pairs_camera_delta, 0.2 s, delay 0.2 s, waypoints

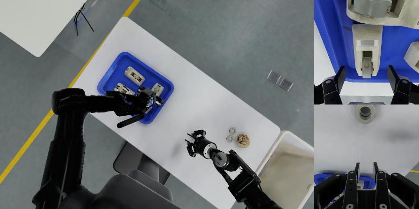R 161 172 870, -38 -15 91, -44 90 -3, 29. L -17 -60 924, 20 -25 95, -82 -57 2, 71. Camera 1003, 0 -3 -100

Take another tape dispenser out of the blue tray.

R: rotation rx=-0.1 ry=-0.1 rz=+0.0 grip=+1 | L: position x=-4 y=+1 z=-15 rotation rx=-0.4 ry=-0.5 rz=-0.1 grip=+1
